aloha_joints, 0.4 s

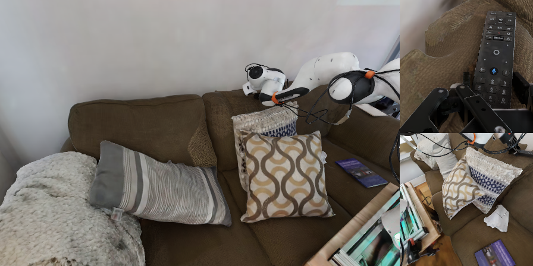R joints -11 75 4 -43 -67 134 -80, 872 -249 377, 37 -69 -62, -91 -41 -9, 55. Camera 77 734 871, 69 -45 -57, -52 -85 5
[-0.184, 1.312, 0.073, -0.744, -1.165, 2.345, -1.398, 0.62]

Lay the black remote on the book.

[-0.188, 1.318, 0.089, -0.732, -1.138, 2.341, -1.427, 0.04]
